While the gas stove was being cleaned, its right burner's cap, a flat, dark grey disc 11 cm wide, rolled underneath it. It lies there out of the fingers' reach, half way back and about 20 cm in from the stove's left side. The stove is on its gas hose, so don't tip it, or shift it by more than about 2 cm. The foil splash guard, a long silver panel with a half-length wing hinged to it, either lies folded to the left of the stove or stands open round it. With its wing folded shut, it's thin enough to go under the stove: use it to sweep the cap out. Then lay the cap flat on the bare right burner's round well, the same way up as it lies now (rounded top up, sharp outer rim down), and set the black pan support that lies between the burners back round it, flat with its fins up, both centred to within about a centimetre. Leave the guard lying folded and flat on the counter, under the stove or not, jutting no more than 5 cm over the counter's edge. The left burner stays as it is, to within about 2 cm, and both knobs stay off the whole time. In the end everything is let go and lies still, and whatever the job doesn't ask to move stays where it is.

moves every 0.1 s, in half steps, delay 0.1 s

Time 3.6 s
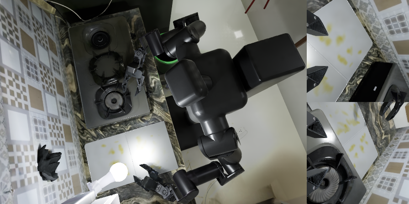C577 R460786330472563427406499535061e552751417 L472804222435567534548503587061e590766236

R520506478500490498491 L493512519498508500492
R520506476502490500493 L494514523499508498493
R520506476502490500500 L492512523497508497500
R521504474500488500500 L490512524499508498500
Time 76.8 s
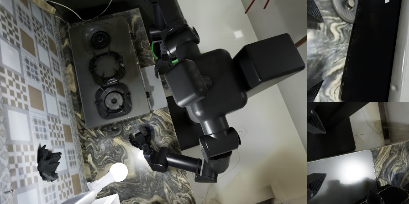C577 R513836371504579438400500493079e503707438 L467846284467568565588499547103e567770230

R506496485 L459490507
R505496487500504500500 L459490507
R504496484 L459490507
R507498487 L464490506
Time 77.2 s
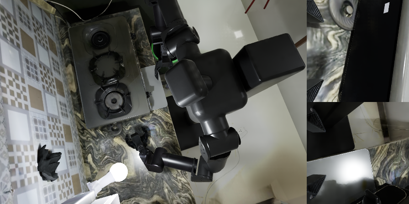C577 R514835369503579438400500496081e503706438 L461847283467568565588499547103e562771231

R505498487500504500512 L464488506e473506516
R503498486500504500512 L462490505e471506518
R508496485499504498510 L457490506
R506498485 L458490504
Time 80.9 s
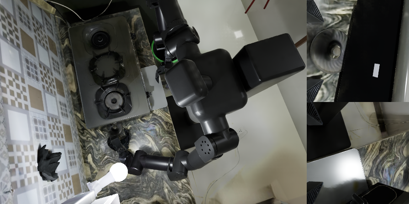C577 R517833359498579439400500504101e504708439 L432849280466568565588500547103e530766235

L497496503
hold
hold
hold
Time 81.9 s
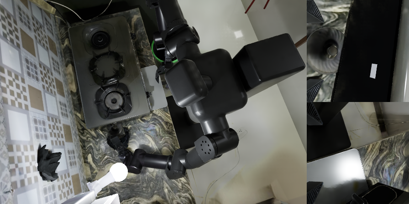C577 R517833359498579439400500504101e504708439 L431850282466567566589500546103e528765237

L497508505
L497508505
L496508507e484492498
L494508507e484490496
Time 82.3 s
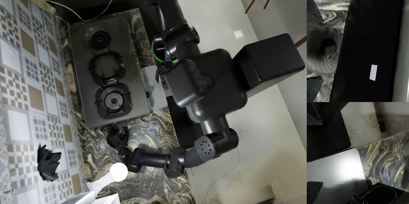C577 R517833359498579439400500504101e504708439 L430851285466567566589499547103e526765239

L496510499
L496508499
L494504507
L494502507
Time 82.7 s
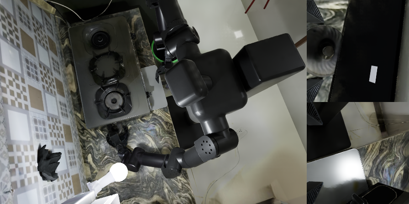C577 R517833359498579439400500504101e504708439 L429853285466567566589500546103e523764239

L494502507
L497504505
L496504507
L494504507
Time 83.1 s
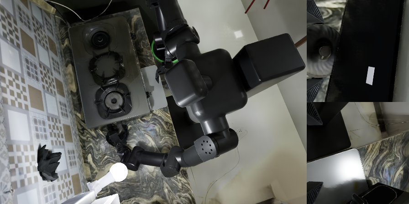C577 R517833359498579439400500504101e504708439 L428853287466567566589500546103e522763241

L494504507e485490501
L495504505e486490497
L499504496
L499502494
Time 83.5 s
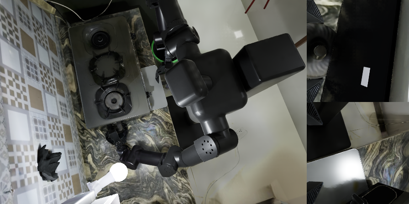C577 R517833359498579439400500504101e504708439 L427853289466567566589500546103e520762241

L499502494
L499502496
L499502496
L501502496
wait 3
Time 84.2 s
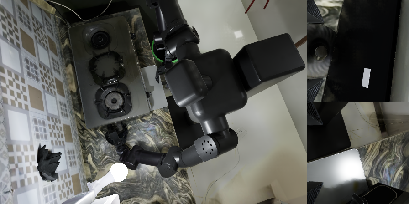C577 R517833359498579439400500504101e504708439 L427853289466567566589500546103e520762241

hold
L500502498500500500460
L500502498500500500460
L500502500500500500460
L500500500500500500460
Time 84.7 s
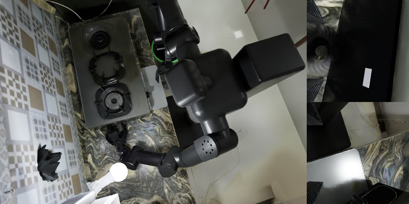C577 R517833359498579439400500504101e504708439 L427854289466567566589500546101e520762241

L500500500500500500460
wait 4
L506498491
L511496482
L514492475
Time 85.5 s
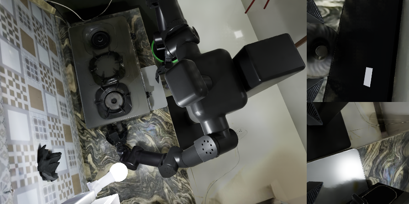C577 R517833359498579439400500504101e504708439 L428854288466567566589500546101e521762240

L512490474
L511488478
L505488487
L505486489
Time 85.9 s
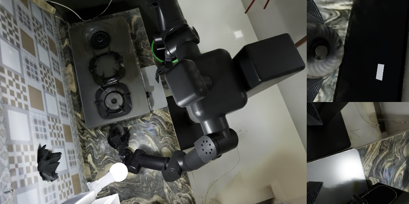C577 R517833359498579439400500504101e504708439 L431853282466568565589500546101e525763235

L505486489
L505486487
L505488487
L503488488
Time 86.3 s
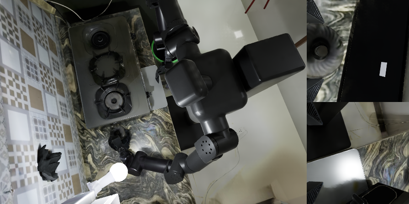C577 R517833359498579439400500504101e504708439 L433852280466568565589500546101e528763232

L502488490
L499488494
L499488496
L501488496
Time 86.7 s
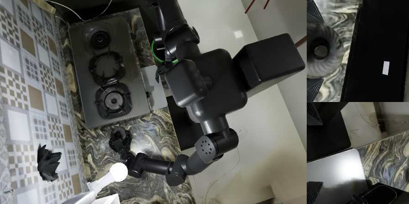C577 R517833359498579439400500504101e504708439 L434851277466568565589500546101e529763230

L501488496
L501490494
L499490494
L499488494
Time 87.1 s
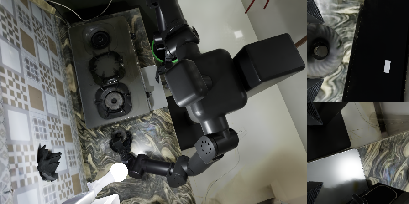C577 R517833359498579439400500504101e504708439 L435851276466568565589500546101e531763229

L499486496
L499488496
L501490496
L501488496
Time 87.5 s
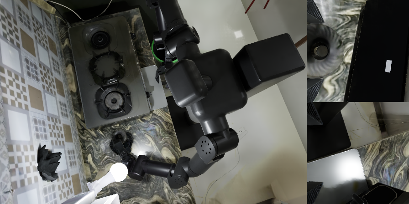C577 R517833359498579439400500504101e504708439 L436850274466568565589500546101e532763228

L501488494
L499490496
L496492499
L495490505
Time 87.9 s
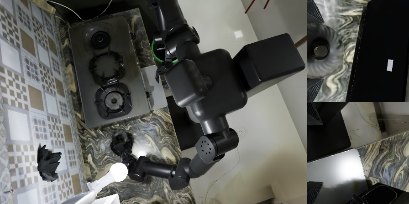C577 R517833359498579439400500504101e504708439 L437850272466568565589500546101e533763226

L495490505
L495490505
L495490503
L495494503
L498496501
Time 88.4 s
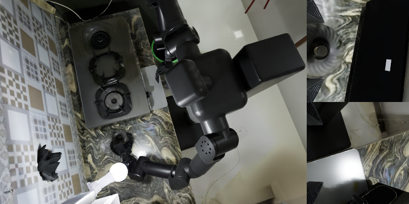C577 R517833359498579439400500504101e504708439 L437849273466567566589500546101e533763226

hold
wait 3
R500500498 L510498502
R501500496 L522498503
R499500496 L534504504
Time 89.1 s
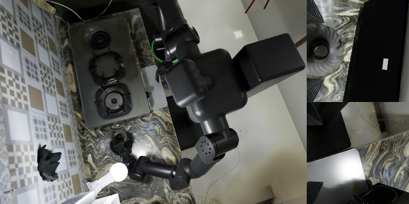C577 R517834359498579439400501504101e504708439 L437848273465567566589500546101e534763226

R499500496 L536508503
R497500495500502500500 L536506505
R498500493 L530504503
R498500493 L530504503
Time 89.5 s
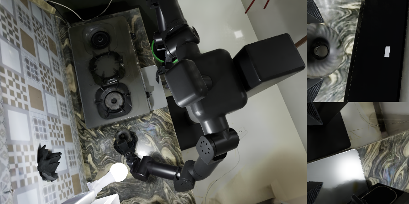C577 R517834358498579439400501505101e505709439 L443848274465567566589500546101e540764223

R498500491 L532504504
R497502489 L534504502
R495500488 L534506502
R493500488 L534504504
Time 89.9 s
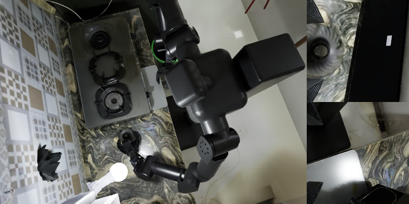C577 R518834357498579439400501505101e505710439 L448848275465567566589500546101e546764221

R493500488500502502500 L536504505
R493500486 L536504505
R494500490 L526506502
R493500488 L524504502
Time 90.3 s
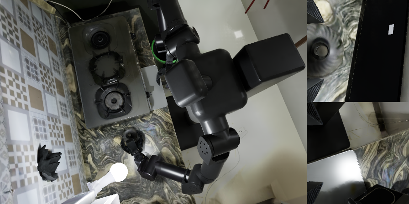C577 R518834355497579439400501506101e506711439 L454848276465567566589500546101e551764219

R491502486 L528502503
R492500482498502501500 L534504504e531504499
R492500482 L536506505e533504502
R492502484 L535506507
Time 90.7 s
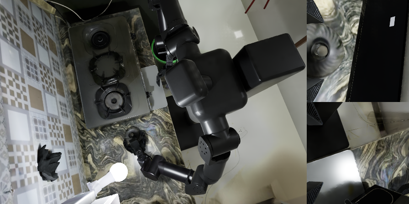C577 R518835352497579439400501506101e507713439 L459848277465567566589501546101e555764218

R492500482500502502500 L536506505
R492500482 L536504503
R493500486 L526504502
R491500486 L526506502
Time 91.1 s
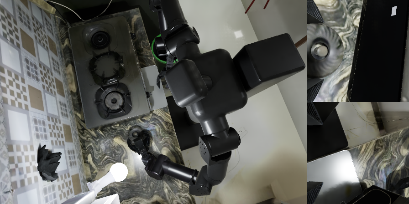C577 R518835350496579439400501508101e508715439 L465848278465567566589500546101e561763217

R492502482500502502500 L528504505
R491500477 L536504505
R493500478498502501500 L536504505
R491500477 L536504505
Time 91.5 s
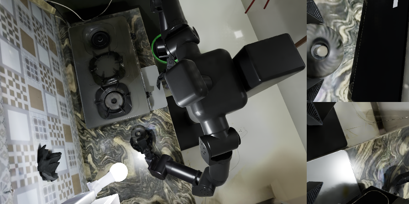C577 R518835346496579439400501509101e510717439 L470848279465567566589501546101e564762216

R493502478500502502500 L534502506
R491502477 L535502507
R492500484498502501500 L526504502
R492500484 L526504502
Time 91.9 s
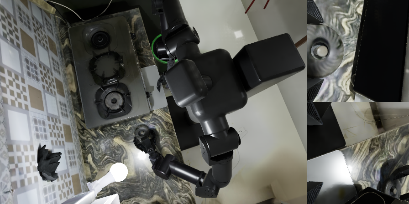C577 R518836343495579438401501510101e512720438 L475848280465567566589500546101e569761214

R492502482500502502500 L528502505
R493502480 L535502507
R491500477500502502500 L537504507
R491500477 L536504505e528496503
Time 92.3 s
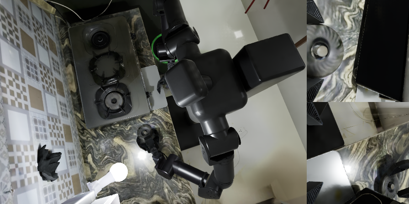C577 R519837340494579439401501511101e513723438 L480848280465567566589500546101e572759213

R491500477498504501500 L535502507e528496503
R491500477 L535502508
R493502486 L527502507
R493500486 L526504502
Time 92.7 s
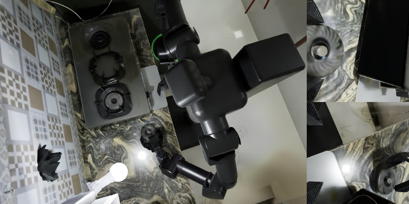C577 R519837336493578438401501513101e515726437 L486848281465567566589500546101e576758213

R494502482 L528502503
R493502478498502501500 L535502507
R493500478 L535502507
R495502480500502502500 L535504507
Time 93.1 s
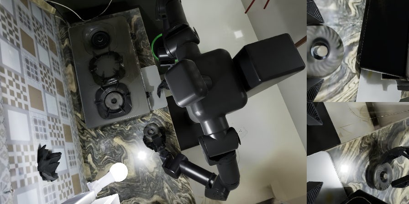C577 R518837332492578438401501514101e517729436 L491848282465567566589500547101e579756212

R495502480 L536504505
R497502479500502500500 L535502507
R497500485 L528502505
R500500484498502500500 L525506506
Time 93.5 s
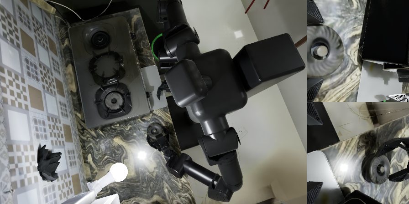C577 R518838329491578438401501515101e518732435 L497848283465567566589500546101e583754211

R500502484 L529508507
R500504482500502502500 L535510510
R498504481 L536512511
R499502479 L536510511
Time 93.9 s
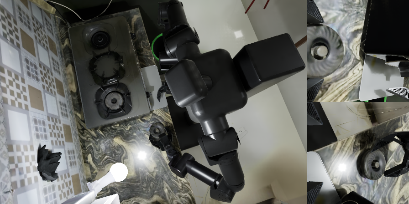C577 R518838325490578438401501517101e520735433 L501849284465567566588501547101e585753211

R498502481500502500500 L535512510e520498509
R500500482e518516492 L533512510e520500511
R499500485 L524508510
R496502485498504500500 L519508507
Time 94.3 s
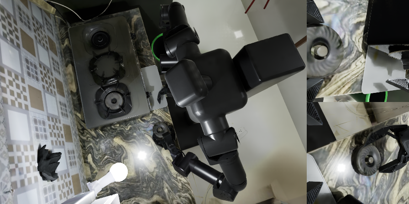C577 R518839322490578438401501517101e523739432 L506850286465567566589500546101e588753212

R494502484 L513510505
R494504484 L511512505
R496504485 L511510505
R496502485 L511508505
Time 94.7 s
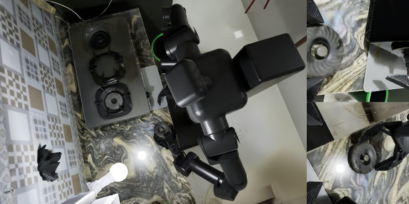C577 R518839318489577437402501519101e525741430 L508852286465567566589500546101e588753213

R499502487500502500500 L509508504
R498502489 L511510507
R500502492 L509508506
R499502494 L507504506
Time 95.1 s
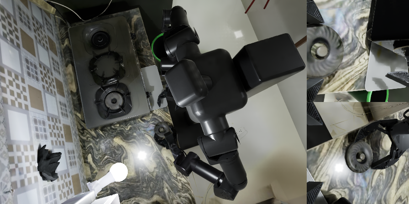C577 R518839316488577437402501520101e526743429 L509853286465567566589500546101e588753213

R500502492 L505502503
R498502491 L505504503
R498502489500502502500 L505504503
R500504490 L505504503
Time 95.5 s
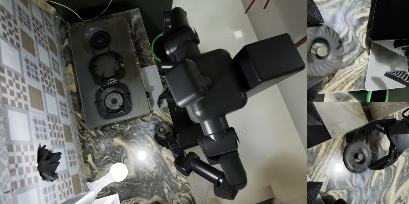C577 R518840314488577437402501520101e526745428 L509853286465567566589500546101e589754213

R502504490 L504504501
R499502494 L504504501
R498502491 L504504501498500500514
R500502490 L504504499
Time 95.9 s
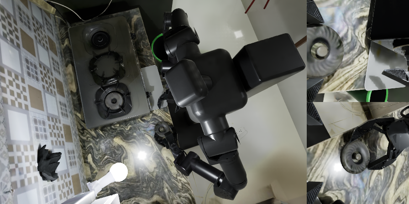C577 R518840312487577437402501521101e527746427 L509853287465567566589501546101e589754214

R500502492 L504504499
L502504499
hold
hold
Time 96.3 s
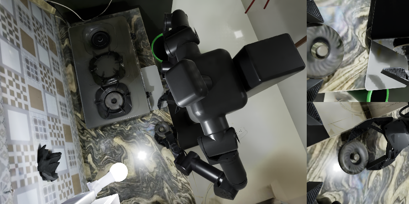C577 R518840311487577437402501521101e528747426 L509853287465567566589501546103e589753214

hold
L507500487
L511498478
L509498480
L507492481
R500500498 L508486477
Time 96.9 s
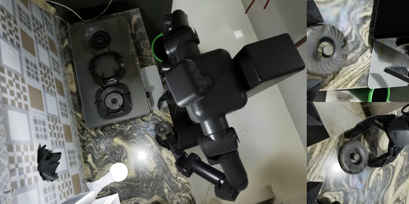C577 R518840311487577437402500521101e528748426 L511853284466567566589500546103e589752212

R499500496 L508480475
R499500496 L508480477
R499502498 L509480480
R498504493 L507478479
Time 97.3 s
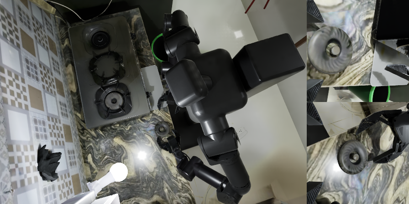C577 R518840311487577437402500521101e528748425 L514851279466568565589500546103e590748209

R497504487 L507476479
R496502483 L505476479
R494504484 L507476479
R494504484 L505476481
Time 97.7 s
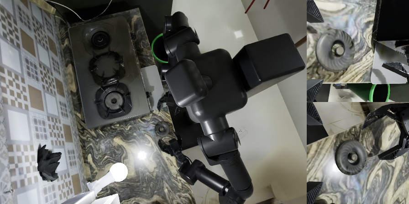C577 R517841308487577437402501521101e528750423 L516847275466568565589500546103e591743205

R494504484 L507476481
R496504485 L507476481
R497502489 L504480484
R497502489 L500480484502498500500
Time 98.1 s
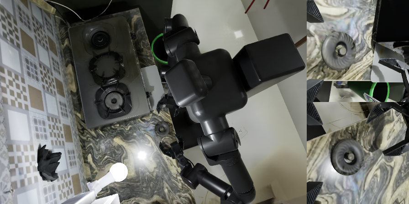C577 R516842305487577437402500521101e528753421 L517844271466568565589500546103e591738201

R496504485 L496478481e504480491
R494506482 L497478477501496502500e505478489
R494506482 L499478479
R494504482 L503478478502498500500
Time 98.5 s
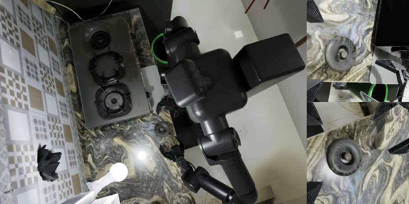C577 R515843302487577437402501521101e529755419 L517840267464567565588500548103e591734199

R494504482 L497478477501496502500
R494506482 L497478477
R495504486 L499482485
R495504488 L497482485500498500500
